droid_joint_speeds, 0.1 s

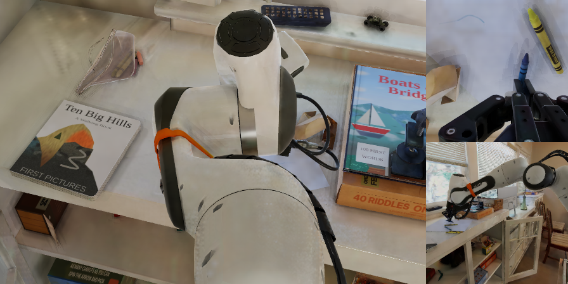R joints 0 38 14 -74 -17 139 13, 833 139 32, 45 3 -89, -9 100 -1, 6. Camera 137 4 761, 64 19 -75, 29 -96 0

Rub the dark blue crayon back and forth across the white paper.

[0.00, 0.03, -0.01, -0.01, -0.01, 0.04, 0.01, 1.00]
